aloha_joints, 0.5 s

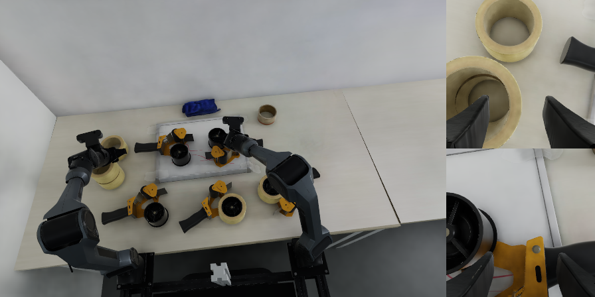R joints 33 120 -81 -35 37 65, 446 -103 82, 51 -9 -86, -16 -99 1, 55. L joints 15 92 -57 -5 31 2, 374 386 157, 47 11 -88, 22 -98 0, 46. Camera -114 -22 1001, 50 -3 -87, -9 -100 -2
[0.257, 1.599, -0.994, -0.088, 0.537, 0.032, 0.46, 0.573, 2.089, -1.409, -0.609, 0.642, 1.131, 0.55]

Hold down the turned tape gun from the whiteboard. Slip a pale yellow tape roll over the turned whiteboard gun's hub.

[0.257, 1.599, -0.995, -0.088, 0.537, 0.032, 0.46, 0.487, 2.054, -1.579, -0.259, 0.846, 1.009, 0.74]
